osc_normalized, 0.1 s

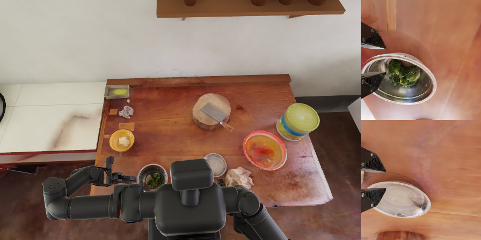R 186 -237 62, 72 9 -69, 68 9 73, 28. L 203 323 109, 6 -64 -77, 6 -76 64, 42. Camera -106 47 1472, 47 -3 -88, -4 -100 1

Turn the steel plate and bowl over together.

[0.005, 0.001, -0.001, 0.000, 0.000, 0.000, 0.50, 0.002, -0.004, -0.003, 0.000, 0.000, 0.000, 0.25]
